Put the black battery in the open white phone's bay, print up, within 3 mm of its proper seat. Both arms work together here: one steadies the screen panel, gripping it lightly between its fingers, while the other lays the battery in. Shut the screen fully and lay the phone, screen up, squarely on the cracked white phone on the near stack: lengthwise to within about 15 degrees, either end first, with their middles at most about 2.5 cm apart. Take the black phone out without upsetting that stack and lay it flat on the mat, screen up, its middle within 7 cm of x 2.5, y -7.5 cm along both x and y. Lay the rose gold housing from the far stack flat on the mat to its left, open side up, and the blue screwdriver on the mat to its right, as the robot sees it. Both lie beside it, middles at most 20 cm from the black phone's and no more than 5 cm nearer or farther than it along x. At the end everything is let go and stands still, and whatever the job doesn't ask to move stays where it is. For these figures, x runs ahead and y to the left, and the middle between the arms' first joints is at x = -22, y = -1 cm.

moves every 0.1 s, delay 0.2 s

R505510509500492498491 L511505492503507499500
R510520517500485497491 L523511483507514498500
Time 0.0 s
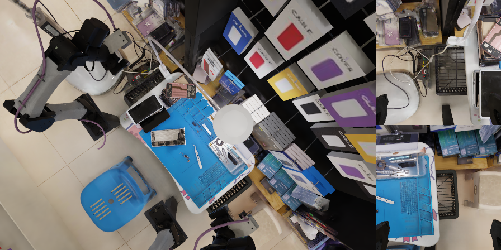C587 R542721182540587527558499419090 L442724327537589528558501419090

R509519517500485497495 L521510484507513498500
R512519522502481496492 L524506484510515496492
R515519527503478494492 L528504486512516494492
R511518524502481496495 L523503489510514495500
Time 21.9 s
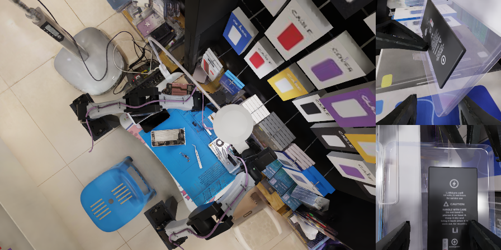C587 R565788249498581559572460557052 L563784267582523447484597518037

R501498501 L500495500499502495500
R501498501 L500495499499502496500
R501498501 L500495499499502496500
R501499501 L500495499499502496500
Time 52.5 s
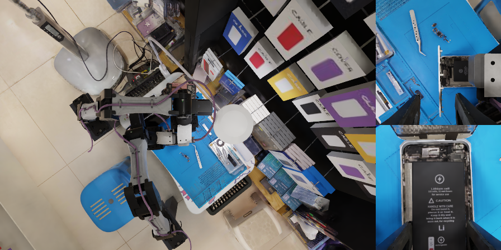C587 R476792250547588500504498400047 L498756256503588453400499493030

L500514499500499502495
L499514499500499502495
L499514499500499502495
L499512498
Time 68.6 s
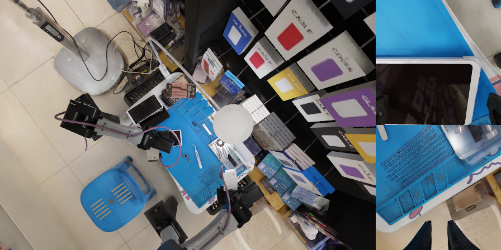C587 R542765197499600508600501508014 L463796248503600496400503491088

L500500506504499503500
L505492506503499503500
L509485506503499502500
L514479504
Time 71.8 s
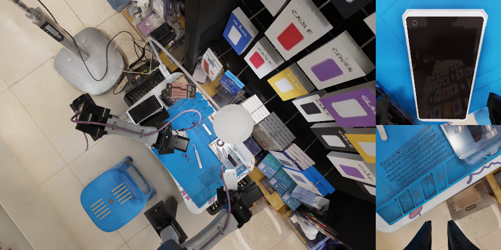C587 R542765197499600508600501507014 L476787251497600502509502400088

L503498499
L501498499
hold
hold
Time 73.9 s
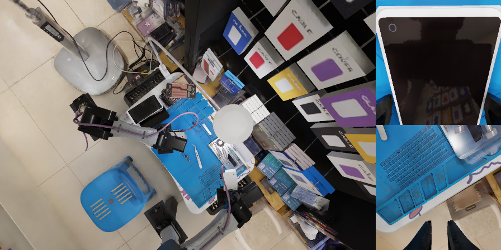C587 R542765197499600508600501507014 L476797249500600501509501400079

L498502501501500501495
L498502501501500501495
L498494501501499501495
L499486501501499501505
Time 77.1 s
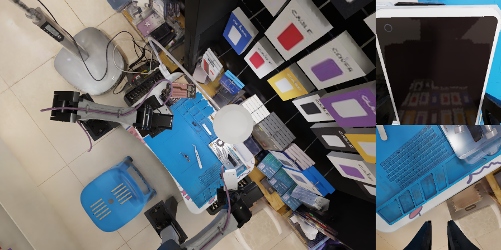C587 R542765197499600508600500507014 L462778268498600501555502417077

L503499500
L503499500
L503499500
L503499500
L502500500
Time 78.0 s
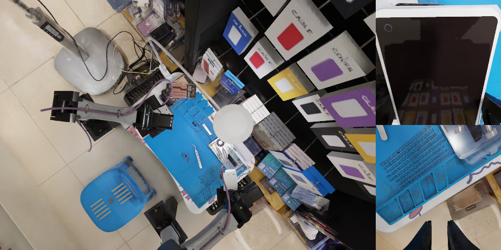C587 R542765197499600508600501507014 L463778268499600501555502417077

L483505524
L477507530
L473507533500501500500
L474508531
L479508525500503499500
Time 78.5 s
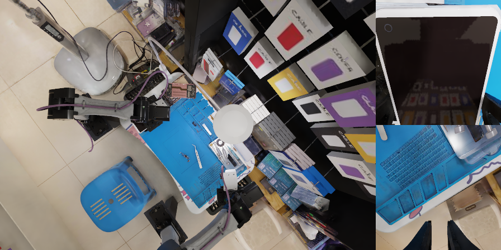C587 R542765197499600508600501507014 L458779275497600501559502419077

L485512518500504499500
L491516511500505498500
L494519506500505498500
L497517502500504498500
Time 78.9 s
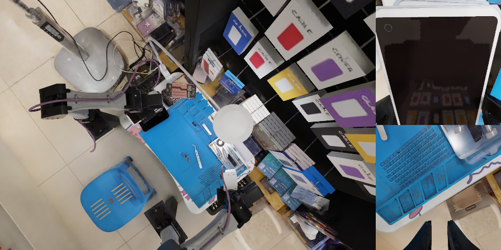C587 R542765197499600508600501507014 L452781284497600501560503420077

L500511500500504498500
L501507499500503498500
L499506499499502499514
L497506499499502500513
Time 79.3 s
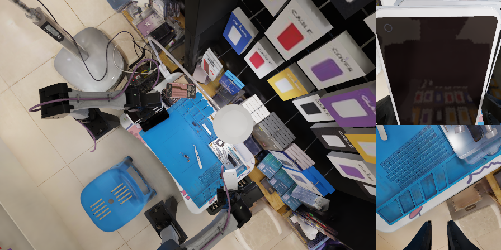C587 R542765197499600508600501507014 L451784285498600501558502419077

L496506499499502501509
L496506498
L496505498
L497504498
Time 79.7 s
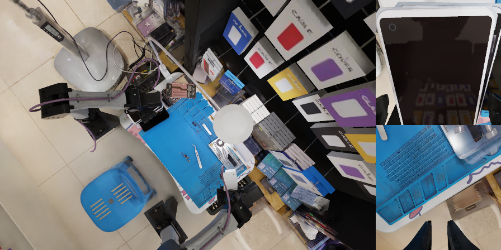C587 R542765197499600508600501507014 L452784285499600501558502418088

L499489498
L500474498
L507470491501500501495
L514471484502500501495
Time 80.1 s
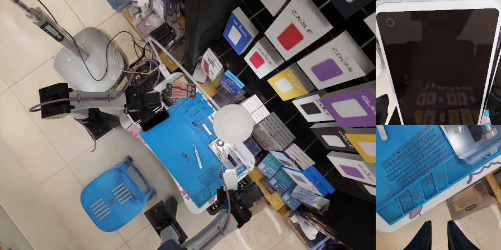C587 R542765197499600508600501507014 L451785285498600501557502418088

L518482476503499503490
L518493473504498505490
L518500474506496507490
L519500475507495506490
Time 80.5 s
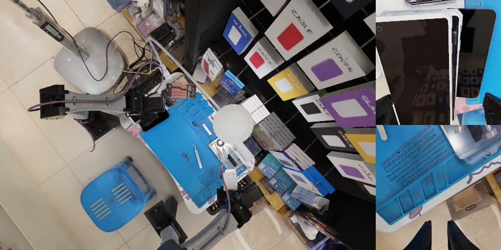C587 R542765197499600508600500507014 L456777280500600502554502416079

L513498485506494504490
L509505490505494503490
L505511494504495504490
L504512496504496504490
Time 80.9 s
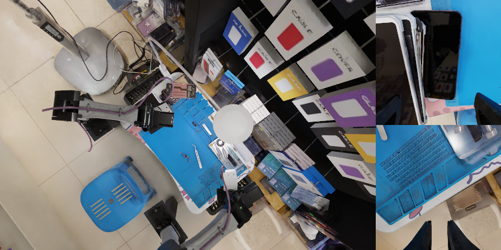C587 R542765197499600508600500507014 L462778271496600506554507416064

L504513498503497502490
L505511500503497500490
L504512501502498499490
L501514501502498501490
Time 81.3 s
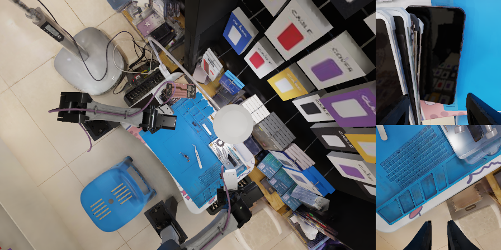C587 R542765197499600508600500507014 L463782271493599508556510418049

L498515502502498502490
L499514501502498501490
L498514501502499501490
L498513501502499501490
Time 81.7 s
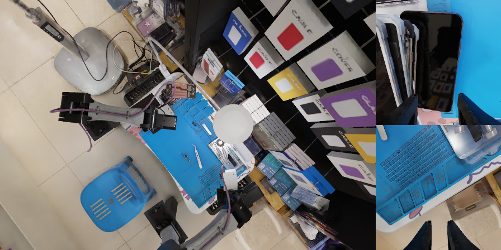C587 R542765197499600508600500507014 L464784271494600508556510418034

L499510502502499502490
L499508501502499502490
L499506501502499502490
L499505501502499502491
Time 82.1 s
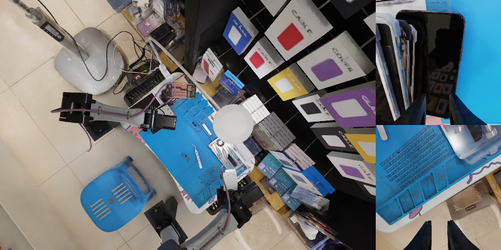C587 R542765197499600508600500507014 L463787271494600508556510418019

L498504501502499502493
L498504501502499502495
L498503501502499502495
L499502501
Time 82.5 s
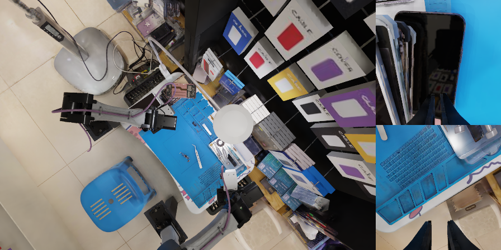C587 R542765197499600508600500507014 L463788271494599508556510418003

hold
hold
hold
L500498499500500500505
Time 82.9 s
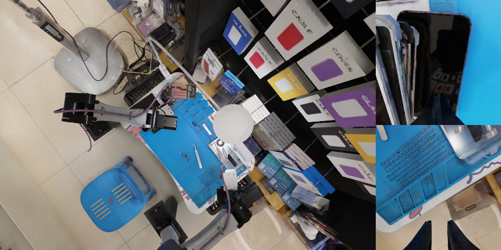C587 R542765197499600508600500507014 L463789271492599509557512419000

hold
hold
hold
hold
L501499500
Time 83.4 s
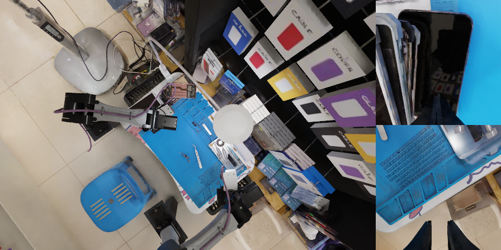C587 R542765197499600508600500507014 L463789271492599510557512419000

L502499500
hold
hold
hold
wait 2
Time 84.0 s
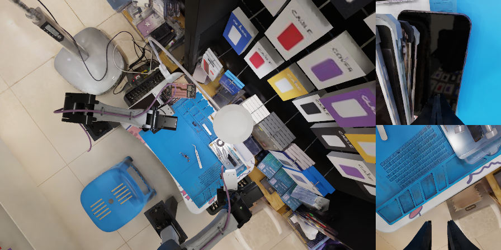C587 R542765197499600508600500507014 L463788271492599510557512419000

L498508502500502500500
L495519505500505500500
L493527506500506500500
L492534506500506500500
L497535505500505500500
L501532504500503498500
L501524504
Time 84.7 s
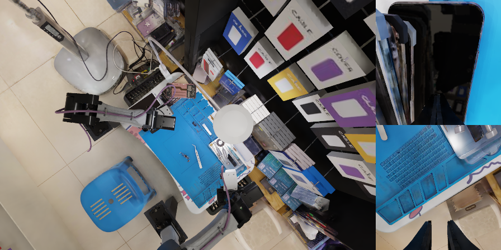C587 R542765197499600508600500507014 L461794272492599510553513416000

L500525504
L506525494498501498500
L511525485496501497500
L517525476495501496500
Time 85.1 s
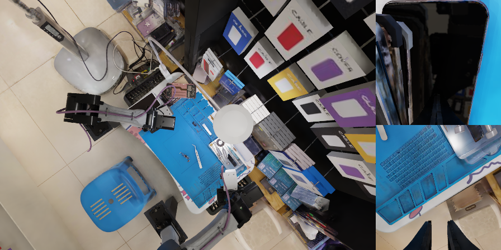C587 R542765197499600508600500507014 L460795272492599510552513416000

L523525469493501494500
L527525463490500492500
L530525458486500491500
L531527455483500490500
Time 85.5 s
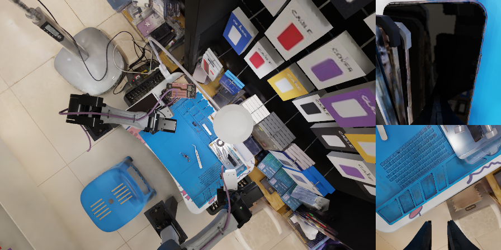C587 R542765197499600508600500507014 L461795272490598515551518416000

L529528458482500490500
L531532454481500489500
L530533455481500490500
L529533455481501490500
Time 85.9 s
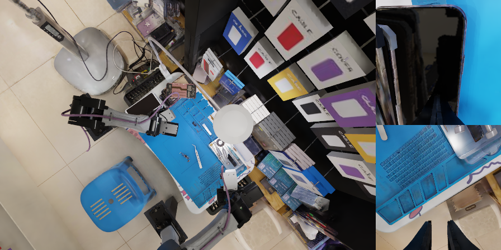C587 R542765197499600508600500507014 L463795269490598516552519417000

L533539448478501488500
L530538451480500489500
L526540456481500491500
L518542464484500494500
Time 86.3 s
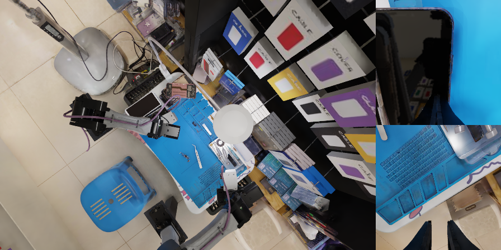C587 R542765197499600508600500507014 L466795265494599513552514416000

L513544468485500496500
L510541473487500497500
L505536477488500498500
L505536477488500498500
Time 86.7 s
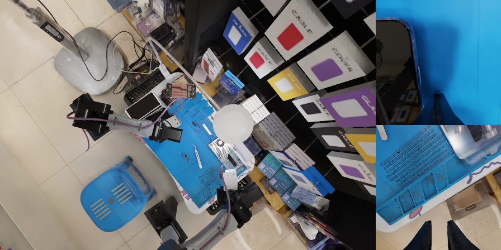C587 R542765197499600508600500507014 L471798261499600508552508415000

L500500500500500500500
hold
L500500499
L501501498
L501501498
L501501498
L501501498
L501501498
L501501498
L501501498
L501501498
L501501498
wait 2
L499491501
L498481503
L490481513501499502500
L484481521503499503500
L480484525503499504500
L481489522503499504500
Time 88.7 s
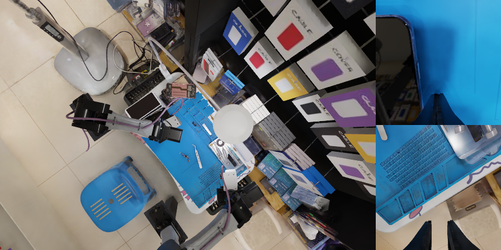C587 R542765197499600508600500507014 L470796261498600507553507415000

L479493521504500505500
L480494519504500505500
L480493519504500504500
L482493519505500504500
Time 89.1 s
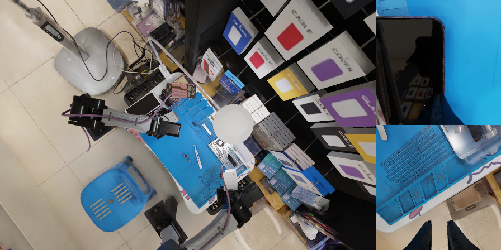C587 R542765197499600508600500507014 L468794265496600507554508416000

L483493518505500503500
L484493517505500503500
L484493518504500503500
L484493517504500503500
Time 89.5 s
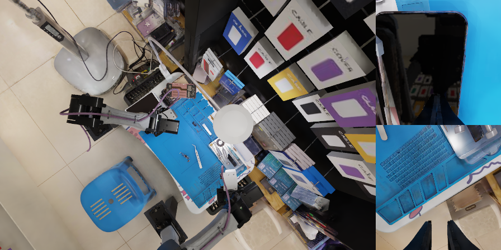C587 R542765197499600508600500507014 L465794268494599508554510417000

L486493515504501503500
L487493512504501503500
L488493511504501502500
L489493510503500502500
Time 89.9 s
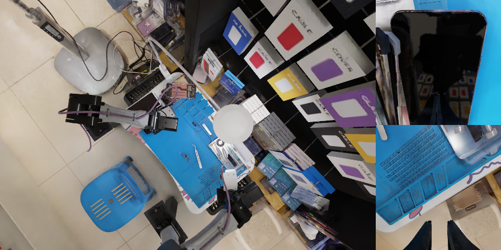C587 R542765197499600508600500507014 L464794270493599509554511417000

L489494510503500502500
L490494510503500502500
L490494509503500502500
L491494508503500502500
L493496505
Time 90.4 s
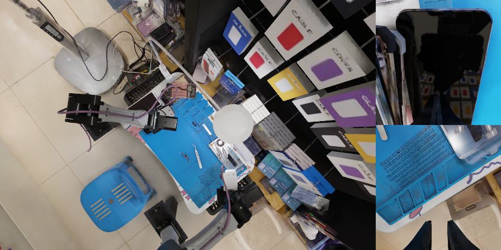C587 R542765197499600508600500507014 L463793271493599510554512417000

L496499503
L498501501
hold
hold
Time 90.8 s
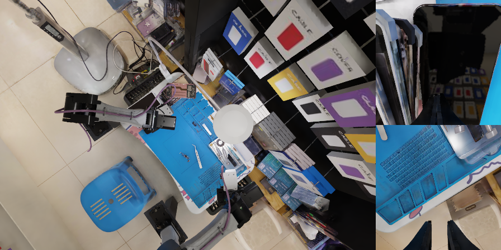C587 R542765197499600508600500507014 L461792273491599512554515417000

hold
L496509498
L492518496500501500500
L494525496
L501526496
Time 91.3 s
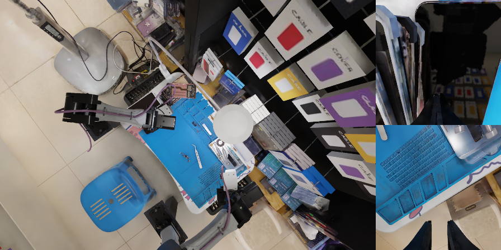C587 R542765197499600508600500507014 L459793273490599512554516417000

L508521497499500497500
L506522497
L512523487496500496500
L518524476493501494500
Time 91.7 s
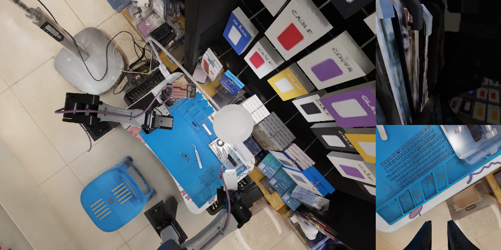C587 R542765197499600508600500507014 L457796274489599513553517417000

L518524477493500494500
L523525471491500492500
L528526464488500491500
L531526460485500490500
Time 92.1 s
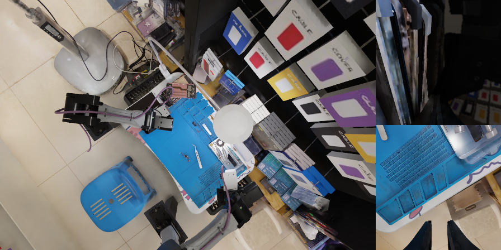C587 R542765197499600508600500507014 L457796274489598515553519417000

L531526460484500490500
L533525456482500489500
L534525454481501489500
L536526452480501489500
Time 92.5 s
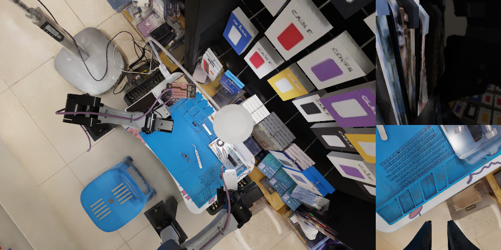C587 R542765197499600508600500507014 L457796273489598517554520418000

L536526451480501489500
L538527447478501487500
L539528447478501488500
L539527446477502487500
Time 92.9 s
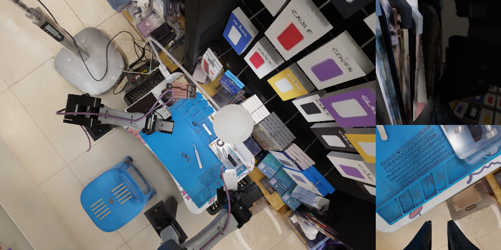C587 R542765197499600508600500507014 L458796272489598517554520418000

L539526447477502487500
L539526447477502486500
L538526447477502486500
L538525448477502487500
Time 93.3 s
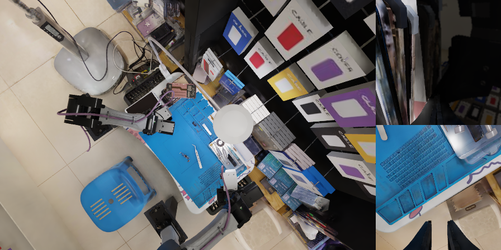C587 R542765197499600508600500507014 L458796272489598518554521419000

L538525448477502487500
L500500500500500500500
hold
L501500498
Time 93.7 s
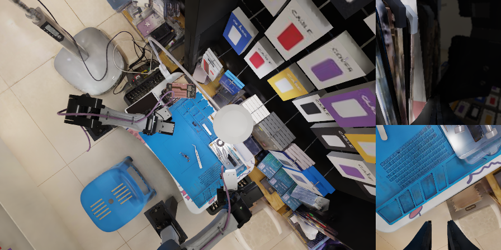C587 R542765197499600508600500507014 L458795271489598518555521419000

L502501495
L502502495
L502502495
L502502495
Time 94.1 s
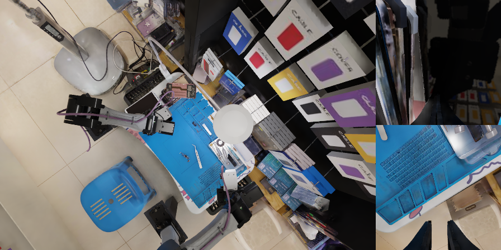C587 R542765197499600508600500507014 L458795271489598518555521419000

L502502496
L502502496
L502502496
L502502497
L502501498
L502501498
L502501498
L502501498
L502501498
L501501498
L501501498
L498497498505500504500
L496492497511500509500
L493493499515499511500
L487494507517498513500
L480495516518497513500
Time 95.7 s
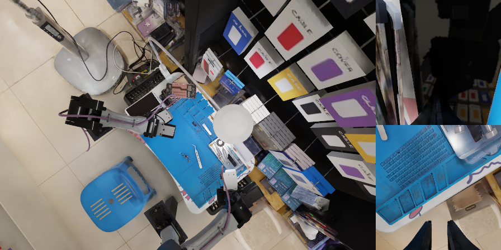C587 R542765197499600508600500507014 L460795268488598519553522418000

L478495518518497513500
L478495518518497514500
L478495517518498514500
L481496516516498512500
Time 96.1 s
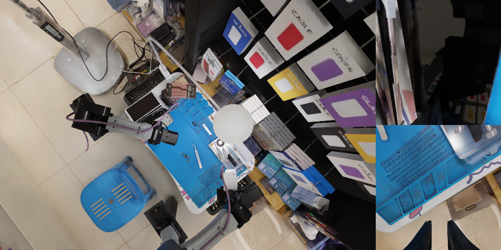C587 R542765197499600508600500507014 L458795268482594528552534421000

L482496515513499510500
L485496514510499509500
L487496513508499507500
L489496513507499507500
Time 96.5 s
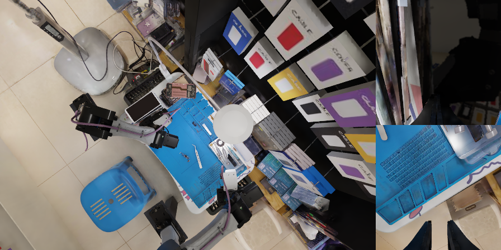C587 R542765197499600508600500507014 L456795268476590536550543425000

L489496512507499506500
L491496511506500506500
L494496507504500504500
L497496504503500502500
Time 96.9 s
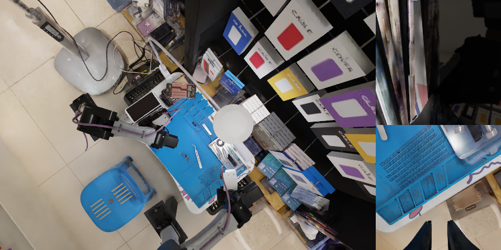C587 R542765197499600508600500507014 L454795270473588539549547427000

L500496502
L502497501
L502497500
L502498500
